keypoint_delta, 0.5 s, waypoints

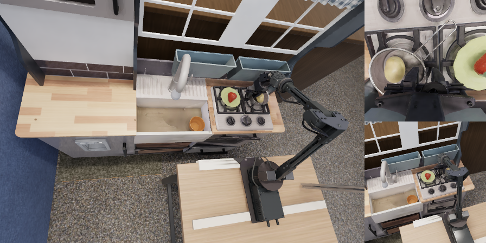R 494 652 408, 6 100 2, -100 6 -2, 23. Camera 700, 23 91 34, 97 -25 0

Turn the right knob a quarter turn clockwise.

R504458489506500498497501497
